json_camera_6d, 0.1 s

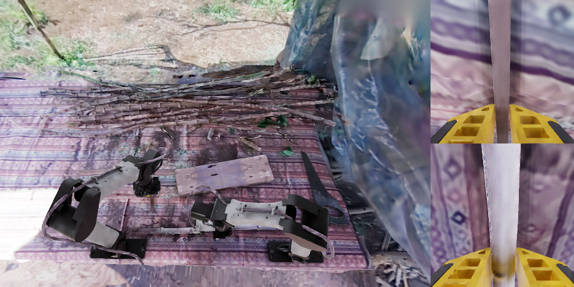R 24 326 897, 1 51 86, -6 -86 51, 18. L -268 207 971, -3 54 84, 98 -15 14, 11. Camera 957, 1 -51 -86
{"right": {"position": [0.024, 0.326, 0.897], "rotation": [-0.998, 0.057, -0.018, -0.058, -0.860, 0.508], "gripper": 0.018}, "left": {"position": [-0.268, 0.207, 0.971], "rotation": [-0.200, -0.828, 0.525, 0.979, -0.150, 0.135], "gripper": 0.011}}

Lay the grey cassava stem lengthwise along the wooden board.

{"right": {"position": [0.020, 0.321, 0.889], "rotation": [-0.998, 0.047, -0.034, -0.058, -0.863, 0.502], "gripper": 0.011}, "left": {"position": [-0.265, 0.198, 0.967], "rotation": [-0.199, -0.842, 0.502, 0.980, -0.161, 0.117], "gripper": 0.000}}
